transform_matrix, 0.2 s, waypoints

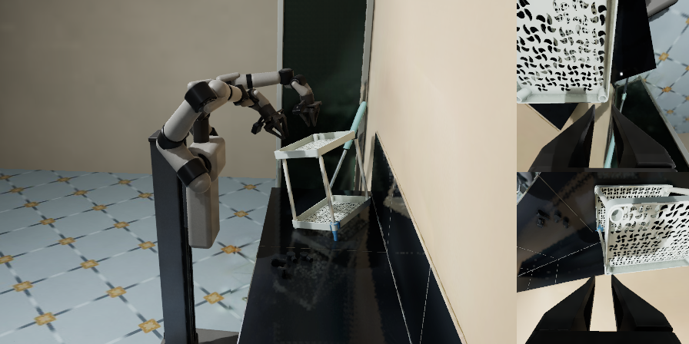R 331 92 386, 62 -19 -76, 43 90 11, 25. L 420 398 357, 20 0 -98, -89 41 -19, 25. Base. Camera 506 -1780 925, -14 93 -34, 99 15 0
right matrix: -0.663 0.426 0.616 0.331 0.395 0.898 -0.195 0.092 -0.636 0.114 -0.763 0.386; gripper: 0.025
left matrix: -0.400 -0.894 0.203 0.420 -0.913 0.408 -0.001 0.398 -0.082 -0.186 -0.979 0.357; gripper: 0.025
base: 0.000 0.000 0.000

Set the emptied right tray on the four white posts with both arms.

right matrix: -0.668 0.422 0.613 0.330 0.390 0.900 -0.195 0.093 -0.634 0.109 -0.766 0.385; gripper: 0.026
left matrix: -0.402 -0.893 0.202 0.420 -0.912 0.409 -0.004 0.397 -0.079 -0.186 -0.979 0.357; gripper: 0.026
